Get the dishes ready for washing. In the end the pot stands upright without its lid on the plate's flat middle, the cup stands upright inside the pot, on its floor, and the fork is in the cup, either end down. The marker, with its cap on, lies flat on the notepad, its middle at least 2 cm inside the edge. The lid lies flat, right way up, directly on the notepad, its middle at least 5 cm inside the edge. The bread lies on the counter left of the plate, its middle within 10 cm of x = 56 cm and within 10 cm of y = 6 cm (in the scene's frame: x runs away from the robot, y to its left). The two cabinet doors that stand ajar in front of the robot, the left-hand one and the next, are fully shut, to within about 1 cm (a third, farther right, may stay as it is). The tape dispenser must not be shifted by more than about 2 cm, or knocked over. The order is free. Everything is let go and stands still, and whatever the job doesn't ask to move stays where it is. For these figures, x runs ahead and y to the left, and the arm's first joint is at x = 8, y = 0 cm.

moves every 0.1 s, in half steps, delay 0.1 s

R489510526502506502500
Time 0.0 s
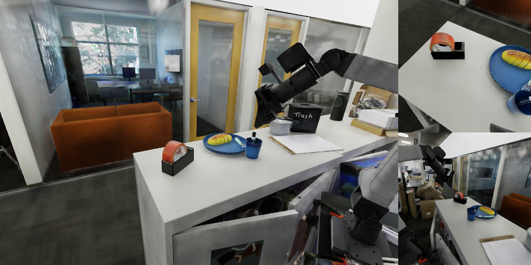C521 R551550402437566541553498585074

R479522553502510504500
R476528561502512502500
R468546573502514500500
R462562577500514496500
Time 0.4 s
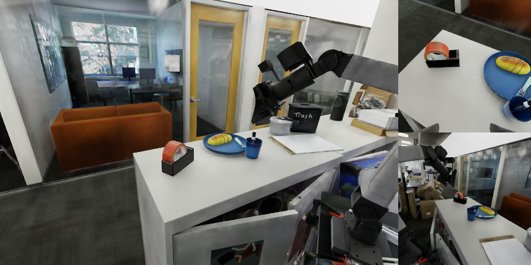C521 R549549409436561547557498582074

R460568585500516498500
R462570591500518498500
R465568593500518498500
R465566593500520498500
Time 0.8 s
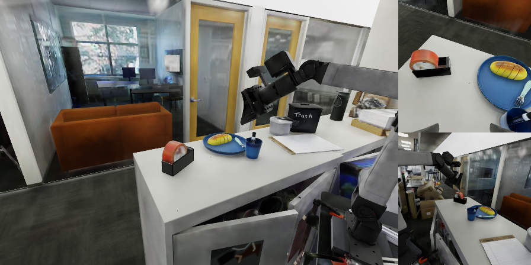C521 R544554420438559551562497578074

R467566593500520500460
R467562593502520502460
R467554593504522502460
R465550595504522504462
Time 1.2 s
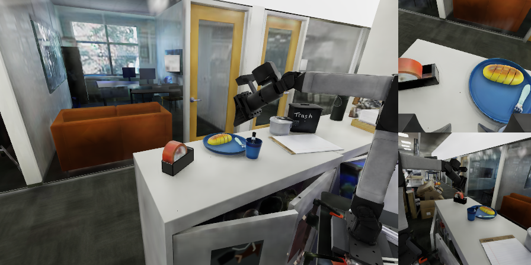C521 R539561432441558556568497573028

R465548595504522504484
R467544599504522506500
R469544599504524506500
R467546597504524504500
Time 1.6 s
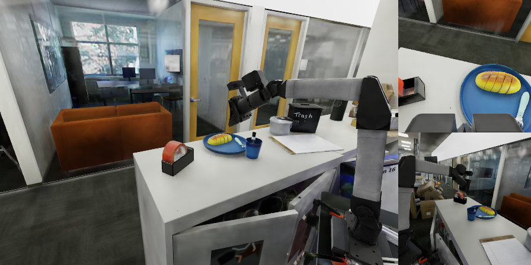C521 R533567445445556562574497567000

R469550595504522504500
R469552593504522504500
R473556595502524504500
R475556595502524504500
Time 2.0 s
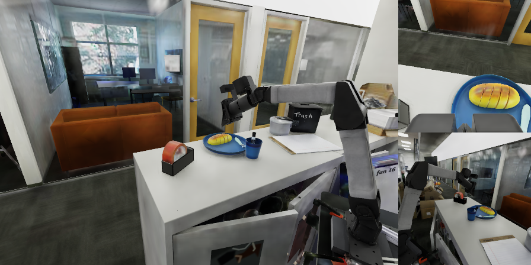C521 R527572458449552569579498561000

R475558595502524502500
R477562593502524502500
R478562587500522502500
R490556562498518500500
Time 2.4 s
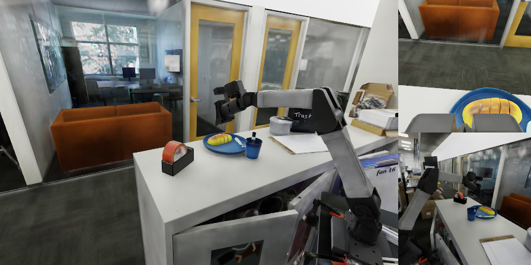C521 R521576473454547575585499552000

R493556554498516498500
R495554548498516498500
R493554548498514498500
R497562544494514496500
